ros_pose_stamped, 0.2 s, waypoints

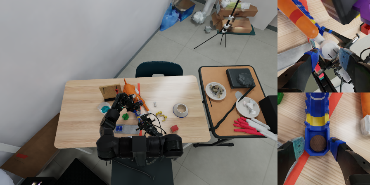R 270 -17 23, 63 35 -70, 47 -88 -2, 38. L 311 11 119, -21 -52 -83, -4 -84 54, 30. Camera -122 -6 1276, 46 1 -89, -2 -100 -1
right_pose: {position: {x: 0.2701, y: -0.0171, z: 0.0234}, orientation: {x: -0.896, y: -0.218, z: -0.374, w: 0.102}}
right_gripper: {position: 0.0379}
left_pose: {position: {x: 0.3107, y: 0.0106, z: 0.1193}, orientation: {x: 0.955, y: -0.048, z: -0.096, w: 0.277}}
left_gripper: {position: 0.0299}

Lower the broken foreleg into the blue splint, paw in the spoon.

right_pose: {position: {x: 0.2700, y: -0.0159, z: 0.0237}, orientation: {x: -0.894, y: -0.222, z: -0.374, w: 0.105}}
right_gripper: {position: 0.0510}
left_gripper: {position: 0.0000}
